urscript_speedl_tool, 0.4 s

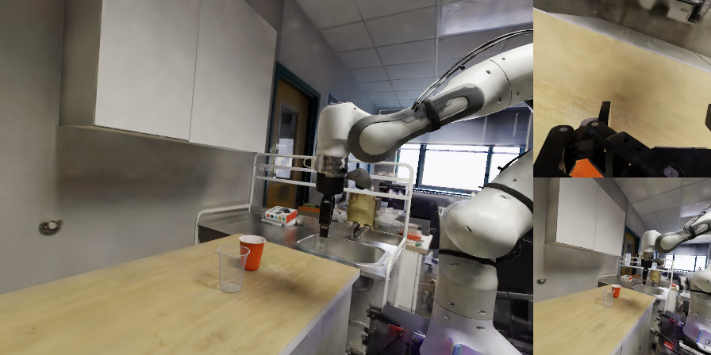R 183 170 723, 5 98 18, -30 18 -94, 88. Camera 389, 0 5 100, 100 -9 0

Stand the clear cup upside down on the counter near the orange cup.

speedl(in_tool([-0.102, 0.067, -0.003, 0.35, 0.30, -0.54]), a=5)
rq_move(1)
